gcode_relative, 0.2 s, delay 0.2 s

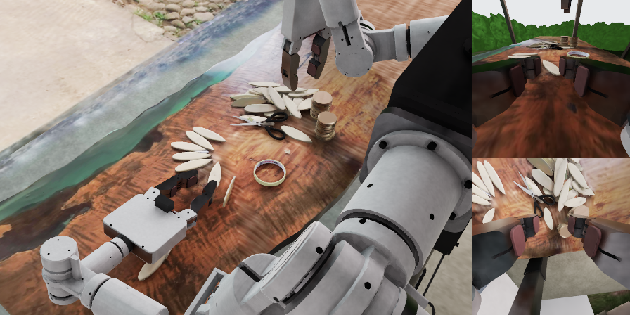R 424 -273 181, 1 0 -100, -32 -95 -1, 73. L 497 72 31, 2 -98 -21, -100 -1 -3, 50. Camera -55 689 1021, 40 -55 -74, -81 -59 0

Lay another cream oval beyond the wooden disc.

T1 G91 G1 X0.0 Y0.0 Z0.0 A0.0 B0.0 C0.0 S73.1
T2 G91 G1 X-1.6 Y-0.7 Z-2.2 A0.0 B0.0 C0.0 S57.1
